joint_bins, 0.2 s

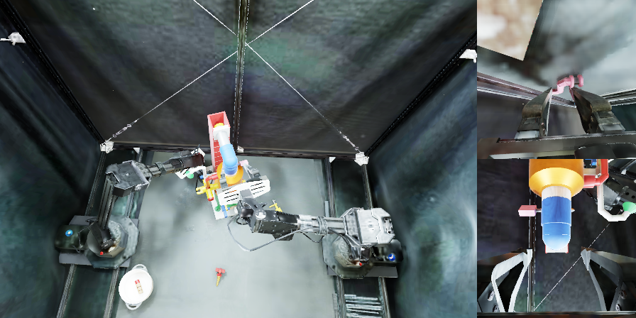R joints 2 9 -22 -58 81 -108, 164 0 401, 83 29 -48, -33 94 0, 61. L joints 42 29 7 33 64 59, 358 234 15, 29 42 -86, -82 58 1, 34. Camera -207 7 1226, 44 -2 -90, 4 -100 4

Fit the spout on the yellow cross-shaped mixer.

128 128 128 128 128 128 255 128 128 129 128 127 127 137
